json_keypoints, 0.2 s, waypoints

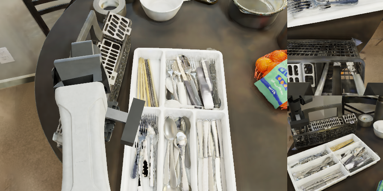R 374 196 184, 4 16 -99, -100 7 -3, 26. Camera 146 -12 759, 49 10 -87, 17 -99 -1
{"arm": {"points": [368.4, 177.0, 302.6, 396.4, 194.5, 185.0, 350.7, 197.9, 183.6]}}

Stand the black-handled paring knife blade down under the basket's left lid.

{"arm": {"points": [367.9, 162.0, 306.6, 396.7, 183.0, 189.7, 350.0, 186.4, 188.2]}}
